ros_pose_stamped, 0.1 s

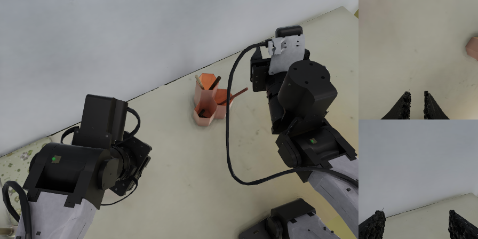R 330 -347 275, 85 -51 -16, -47 -85 23, 60. L 268 6 175, 16 -32 -94, 46 -81 35, 15. Camera 104 -2 700, 37 -19 -91, -46 -89 0
right_pose: {position: {x: 0.3302, y: -0.3465, z: 0.2746}, orientation: {x: 0.754, y: -0.117, z: 0.599, w: 0.244}}
right_gripper: {position: 0.0601}
left_pose: {position: {x: 0.2677, y: 0.0063, z: 0.1747}, orientation: {x: 0.952, y: 0.249, z: 0.036, w: 0.176}}
left_gripper: {position: 0.0151}

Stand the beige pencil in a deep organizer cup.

right_pose: {position: {x: 0.3300, y: -0.3470, z: 0.2761}, orientation: {x: 0.752, y: -0.119, z: 0.600, w: 0.246}}
right_gripper: {position: 0.0603}
left_pose: {position: {x: 0.2677, y: 0.0062, z: 0.1749}, orientation: {x: 0.952, y: 0.249, z: 0.036, w: 0.176}}
left_gripper: {position: 0.0150}
